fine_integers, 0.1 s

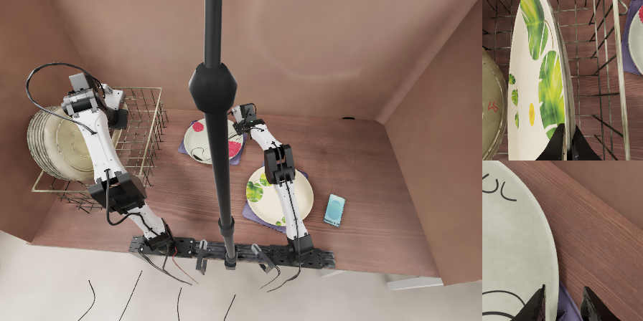R 622 18 64, 64 31 -70, 58 -79 19, 21. L 346 428 338, 51 13 -85, 5 -99 -11, 4. Camera -180 -30 964, 54 2 -84, 8 -100 2
62190,1788,6359,-26557,-9898,-11853,2115,34608,42831,33795,-29058,-300,-8100,365

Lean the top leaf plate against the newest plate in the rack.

62034,2421,5944,-26595,-9926,-11882,1992,34560,43223,32389,-29417,-472,-7516,0
